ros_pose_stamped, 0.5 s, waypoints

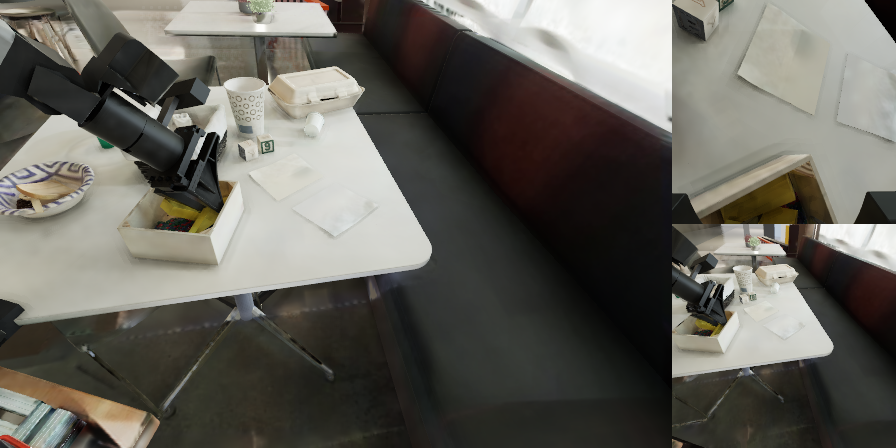R 283 -217 41, 46 -40 -79, -20 -91 35, 43. Camera -58 -499 391, 71 15 -68, 25 -97 5
pose: {position: {x: 0.2827, y: -0.2170, z: 0.0414}, orientation: {x: 0.945, y: -0.054, z: 0.253, w: 0.200}}
gripper: {position: 0.0425}

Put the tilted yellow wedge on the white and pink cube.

pose: {position: {x: 0.2834, y: -0.2116, z: 0.0368}, orientation: {x: 0.949, y: -0.048, z: 0.253, w: 0.183}}
gripper: {position: 0.0423}
